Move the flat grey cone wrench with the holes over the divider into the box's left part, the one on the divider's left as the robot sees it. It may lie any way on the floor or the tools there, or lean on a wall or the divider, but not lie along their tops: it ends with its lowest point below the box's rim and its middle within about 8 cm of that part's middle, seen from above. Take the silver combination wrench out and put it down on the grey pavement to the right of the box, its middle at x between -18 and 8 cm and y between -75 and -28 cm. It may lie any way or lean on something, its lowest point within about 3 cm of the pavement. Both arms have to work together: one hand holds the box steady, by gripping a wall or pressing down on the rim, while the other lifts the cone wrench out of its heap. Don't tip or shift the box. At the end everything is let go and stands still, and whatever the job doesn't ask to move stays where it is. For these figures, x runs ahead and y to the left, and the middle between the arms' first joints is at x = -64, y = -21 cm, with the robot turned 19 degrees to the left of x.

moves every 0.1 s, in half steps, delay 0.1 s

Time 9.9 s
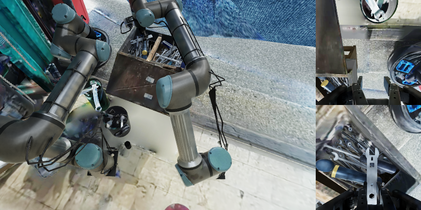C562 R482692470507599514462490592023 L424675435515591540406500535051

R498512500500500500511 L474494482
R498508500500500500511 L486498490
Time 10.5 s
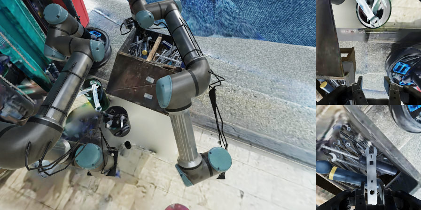C562 R481694470507599514462490592033 L420674432515591540406500535051

hold
hold
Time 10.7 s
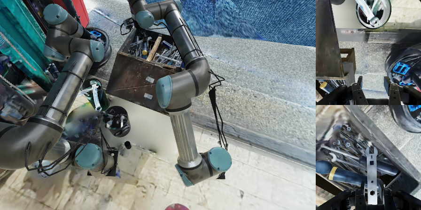C562 R481694470507599514462490592033 L420674432515591540406500534051

hold
hold
hold
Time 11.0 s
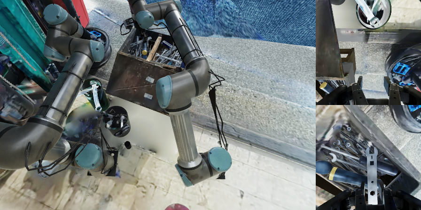C562 R481694470507599514462490592033 L420674432515591540406500534051

R502480498
R503460493
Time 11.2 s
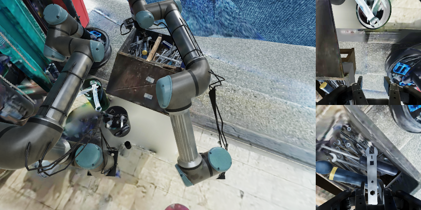C562 R481694470507599514462490592033 L420674432515591540406500534051

R533434468498514502500
R561412444497528505500
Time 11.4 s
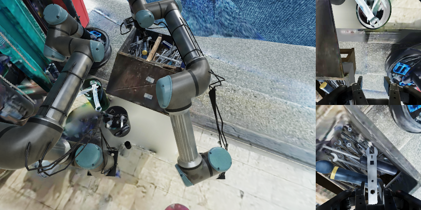C562 R482692470507599514462490592033 L420674432515591540406500534051

R608424411493550507500
R644446386492568512500
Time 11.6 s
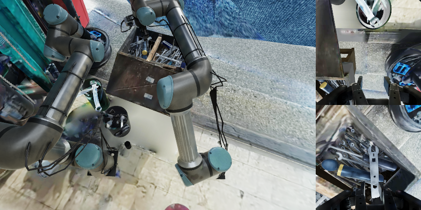C562 R486686466507599513468490594033 L420674432515591540406500534051

R669470367490582512500
R684488359488590514500
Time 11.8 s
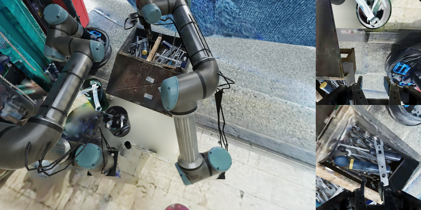C562 R495682459507599510483491598033 L420674432515591540406500534051

R689500354487598517500
R690508351487604517500
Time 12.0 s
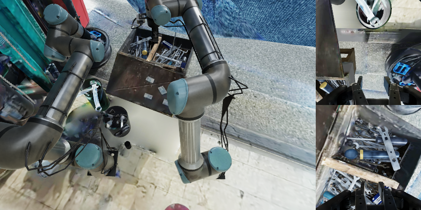C562 R506681450505600507502493600033 L420674432515591540406500534051

R665542370488586514500
R640576389492568510500
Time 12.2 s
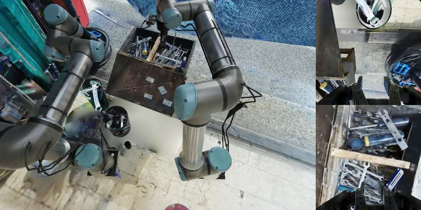C562 R515682444503600504518496598033 L420674432515591540406500534051

R596588423493544507500
R560590450497526505500
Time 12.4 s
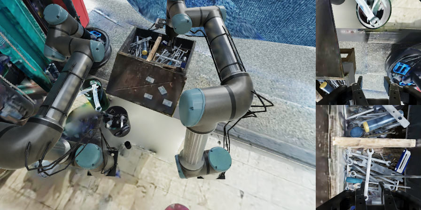C562 R525686436501600501536499593033 L420674432515591540406500534051

R534566473498512502500
R516544487498506500500
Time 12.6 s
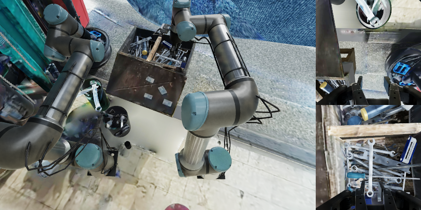C562 R529692433500600500540500592033 L420674432515591540406500534051

R507524495
R504512497
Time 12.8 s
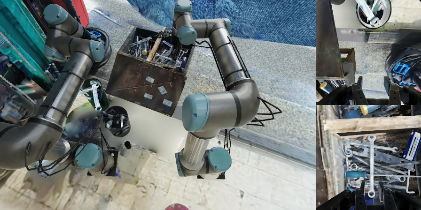C562 R529694432500600500541500591033 L420674432515591540406500534051

R502506500
R502504500
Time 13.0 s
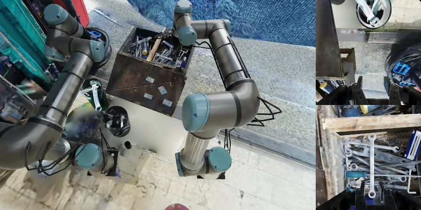C562 R529694432500600500541500591033 L420674432515591540406500534051

R502504502
hold
R503518504
R503532504
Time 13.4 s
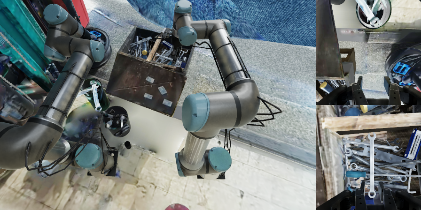C562 R530695432500600500541500591033 L420674432515591540406500534051

R503538504
R500540502
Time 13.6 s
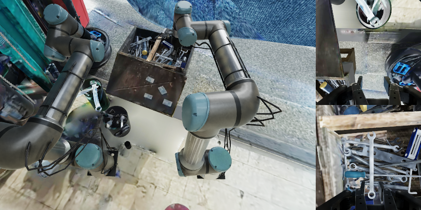C562 R530696432500600500541500591033 L420674432515591540406500534051

R500532502
R500524500
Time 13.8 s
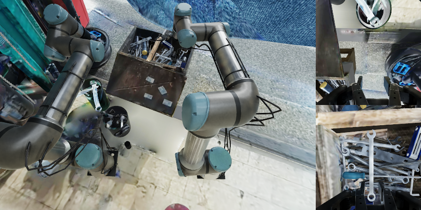C562 R530699433500600500541500591033 L420674432515591540406500534051

R500516500500500502467
R500510500500500502467
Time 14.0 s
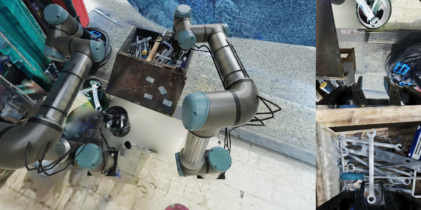C562 R530700433500600500542500591033 L420674432515591540406500534051

R500506500500500502467
hold
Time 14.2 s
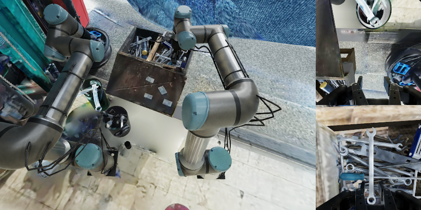C562 R530701433500600500542500591023 L420674432515591540406500534051

R498500500500498500477
R498498500500498500490
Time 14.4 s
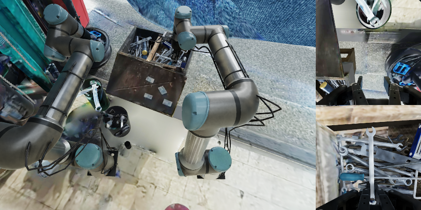C562 R530701433500600500542500591010 L420674432515591540406500534051

R498482498500500500490
R498466498500500500490
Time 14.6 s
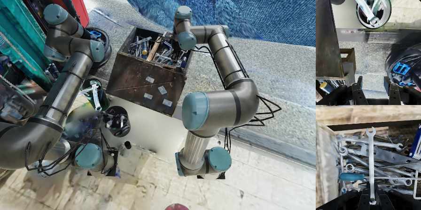C562 R530701433500600500541500591010 L420674432515591540406500534051

R498430500
R500400500
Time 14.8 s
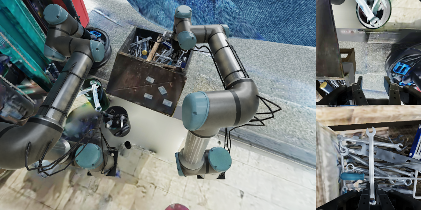C562 R530699432500600499541501591010 L420674432515591540406500534051

R500394500
R500400500
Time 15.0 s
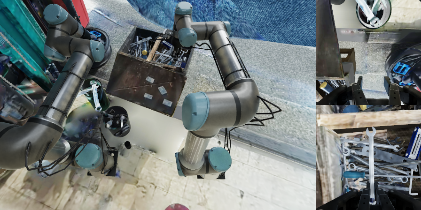C562 R530693433500600499541501591010 L420674432515591540406500534051

R500426500
R500452500
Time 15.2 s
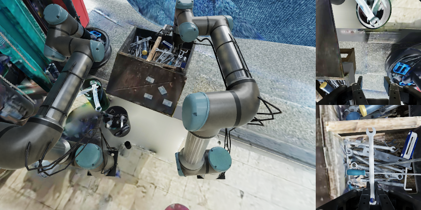C562 R530688433500600500541501591010 L420674432515591540406500534051

R500472500
R500484500
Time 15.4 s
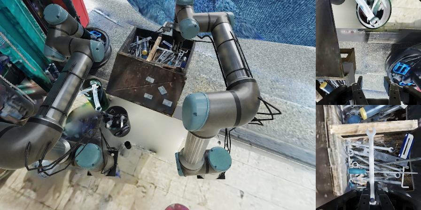C562 R530685433500600500541501591010 L420674432515591540406500534051

R500490500
R500494500
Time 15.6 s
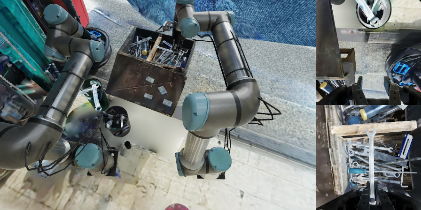C562 R530685433500600500541501591010 L420674432515591540406500534051

R500494500
hold
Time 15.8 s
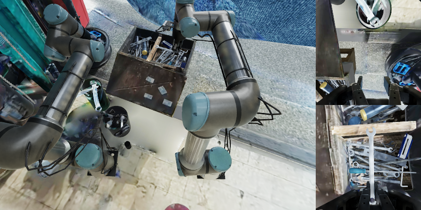C562 R530684433500600500541500591011 L420674432515591540406500534051

hold
hold
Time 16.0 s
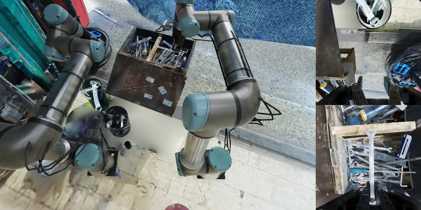C562 R530684433500600500541500591011 L420674432515591540406500534051

hold
hold
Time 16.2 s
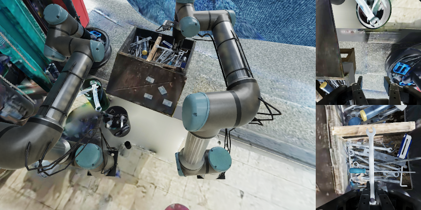C562 R530684433500600500541500591011 L420674432515591540406500534051

hold
R519502492
R538502485
R588500468
R633498451
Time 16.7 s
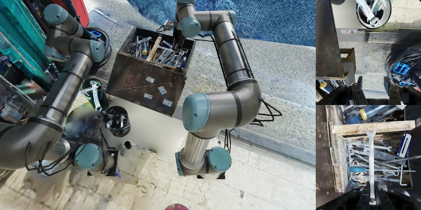C562 R533684431500600500541500591010 L420674432515591540406500534051

R673496436
R702496424
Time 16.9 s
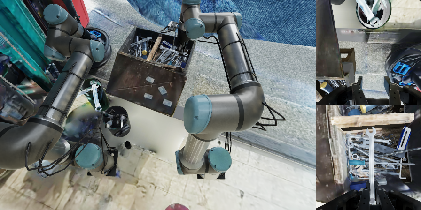C562 R541684429500600500541500591010 L420674432515591540406500534051

R717496418
R724496412
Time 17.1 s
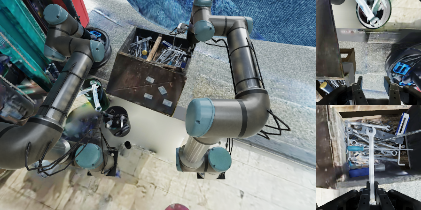C562 R554683424500600500541500591010 L420674432515591540406500534051

R726504412
R727514410
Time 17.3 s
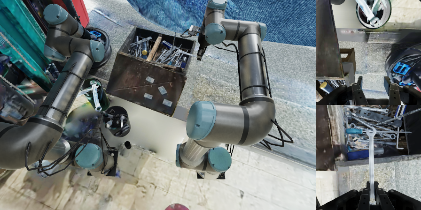C562 R568683419500600500541500591010 L420674432515591540406500534051

R708558417
R691598424
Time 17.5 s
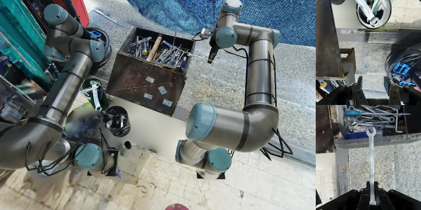C562 R581684414500600500541500591010 L420674432515591540406500534051

R644650443500500498490
R604690459499500496490
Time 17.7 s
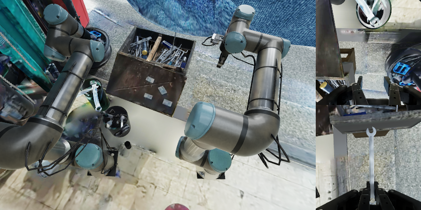C562 R590688411500600500541500591010 L420674432515591540406500534051

R564718472
R536734483497500494490
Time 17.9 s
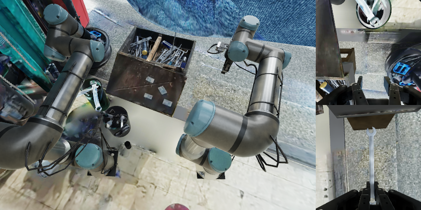C562 R597699408500600500541500591010 L420674432515591540406500534051

R516744489
R507748493497500494490
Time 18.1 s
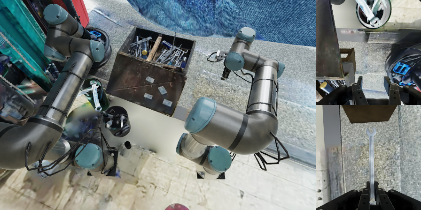C562 R600716407502600500542499591010 L420674432515591540406500534051

R501744494
R499738494
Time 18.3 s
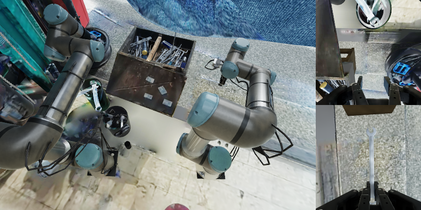C562 R600731407503600499542499591010 L420674432515591540406500534051

R497712494497500496490
R497688494
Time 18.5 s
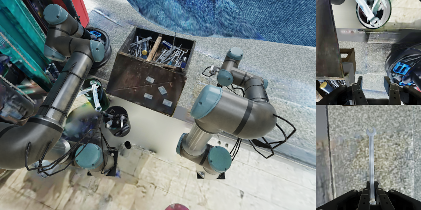C562 R600744407504600499542499591010 L420674432515591540406500534051

R497644494
R497610494
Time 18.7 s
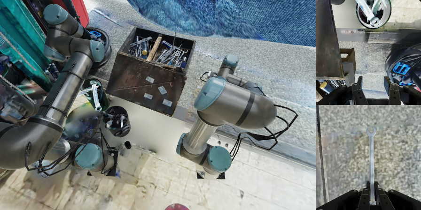C562 R600755407504600499542499591010 L420674432515591540406500534051

R499574496
R499550496
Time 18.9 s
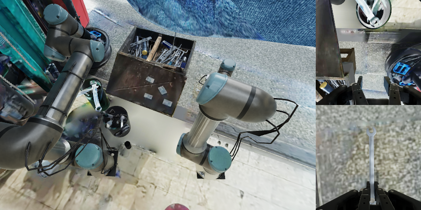C562 R600761407505600498542499591010 L420674432515591540406500534051

R500532498500500498521
R500522498500500498521
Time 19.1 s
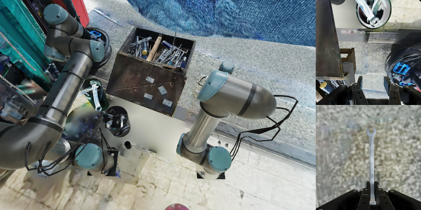C562 R600763407505600498542499591010 L420674432515591540406500534051

R498514498500500500521
R498510498498500500521
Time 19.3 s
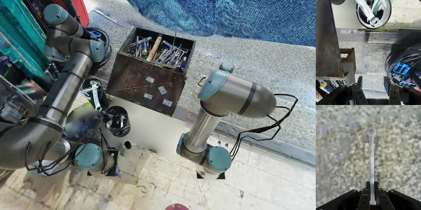C562 R600764407505600499542499591016 L420674432515591540406500534051

R497508496498500500515
R497506496
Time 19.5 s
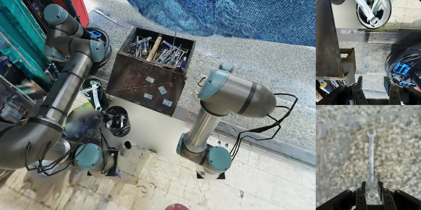C562 R600765407505600498542499591031 L420674432515591540406500534051

R500504498
hold
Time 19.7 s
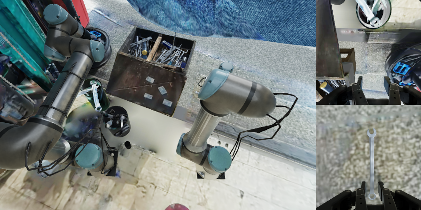C562 R600765407505600498542500591031 L420674432515591540406500534051

hold
R500484500
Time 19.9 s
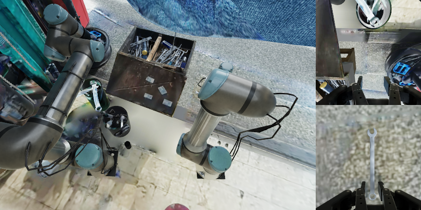C562 R600765406505600498542500591031 L420674432515591540406500534051

R500468500
R500424500502500500505
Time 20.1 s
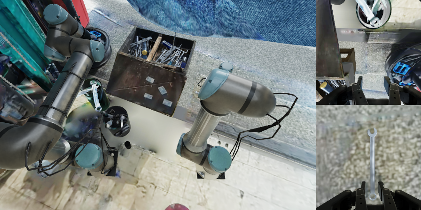C562 R600765406505600497542500591031 L420674432515591540406500534051

R500386502502500500505
R500366502502500500508
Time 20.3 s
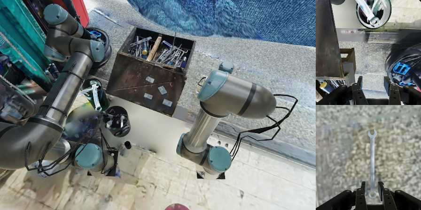C562 R600762406505600497542500591031 L420674432515591540406500534051

R500360502502500500508
R500382500500500500505
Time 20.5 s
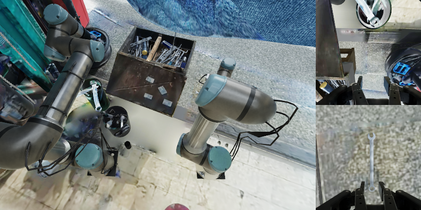C562 R600752407505600498542500591036 L420674432515591540406500534051

R500406500
R500436500
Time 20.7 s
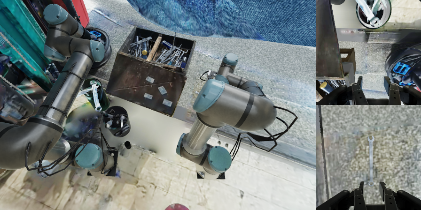C562 R600745406505600498542500591039 L420674432515591540406500534051

R500460500
R500478500
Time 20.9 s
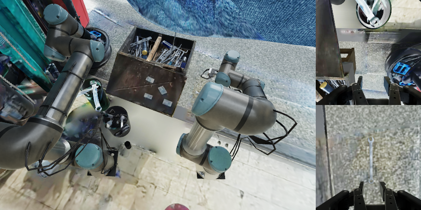C562 R600742406505600497542500591039 L420674432515591540406500534051

R500488502
R500492502
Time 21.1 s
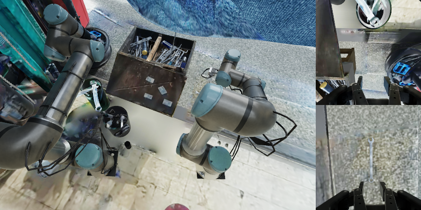C562 R600741406505600497542501591039 L420674432515591540406500534051

R500494502
hold
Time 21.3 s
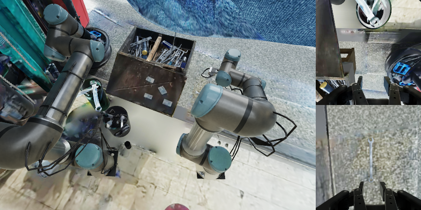C562 R600740407505600497542500591039 L420674432515591540406500534051

hold
hold
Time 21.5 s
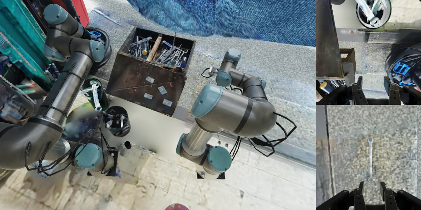C562 R600740407505600498542500591039 L420674432515591540406500534051

hold
hold
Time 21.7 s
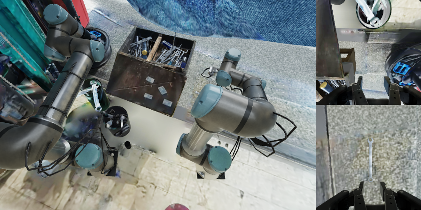C562 R600740407505600498542500591039 L420674432515591540406500534051

hold
hold
